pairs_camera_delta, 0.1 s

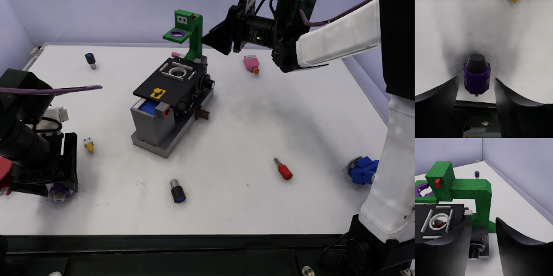R 8 -253 585, -91 -34 25, 42 -68 60, 38. L -308 100 500, -6 42 90, 98 -12 13, 57. Camera 483, 3 -65 -76

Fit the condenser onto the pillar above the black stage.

R: grip=+1 | L: grip=-3
